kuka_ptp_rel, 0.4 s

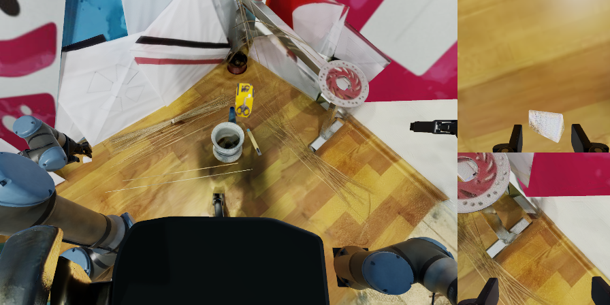R joints -74 -55 -110 -77 83 14, 382 -544 425, 49 -2 -87, -1 -100 1, 88. L joints -50 -101 -128 -40 89 -163, 427 659 29, 1 0 -100, -40 92 0, 51. Camera 73 3 986, 37 1 -93, 1 -100 0

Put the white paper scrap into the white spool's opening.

L: PTP_REL {A1 -0.04, A2 -0.89, A3 -0.17, A4 1.03, A5 0.00, A6 -0.17}
